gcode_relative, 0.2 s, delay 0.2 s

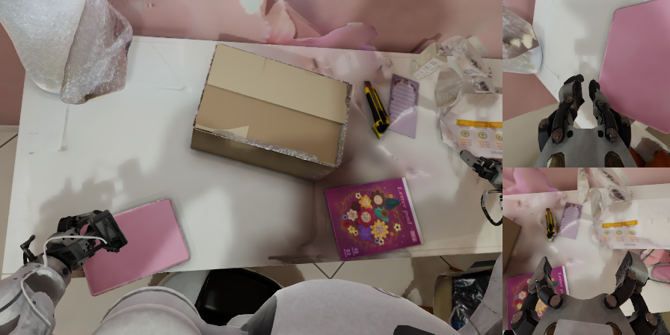R 554 -350 192, 78 21 -59, 27 -96 2, 120. L 138 437 92, 74 -5 -67, -52 -66 -53, 9. Camera 74 247 927, 32 -10 -94, 29 -94 20

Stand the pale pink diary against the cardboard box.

T2 G91 G1 X-34.3 Y8.6 Z3.9 A7.6 B-6.1 C-7.6 S69.0
